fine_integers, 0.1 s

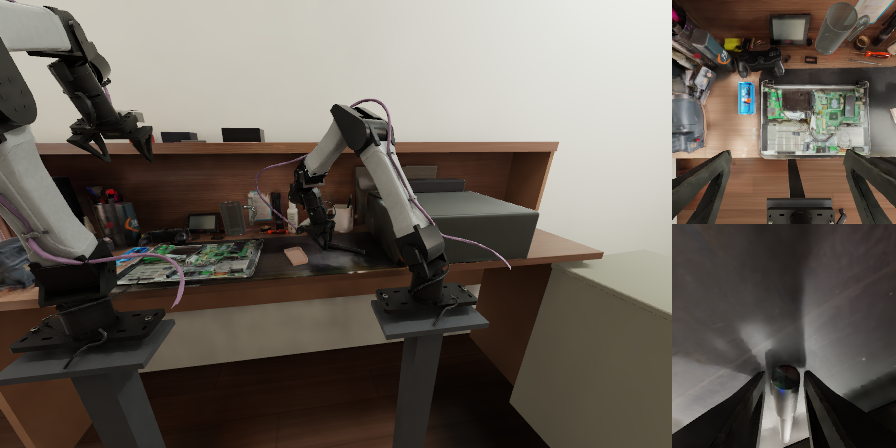R 340 -135 17, 6 -25 -97, 85 -50 19, 30. L 269 352 310, 48 0 -88, 0 -100 0, 90. Camera -395 -64 338, 94 -13 -32, -14 -99 0
34016,-13549,1693,25150,14152,-991,2999,26886,35201,30995,30407,26,7750,8960

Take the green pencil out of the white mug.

33359,-13899,2199,25141,14189,-1440,3017,26882,35197,30997,30406,25,7749,8960
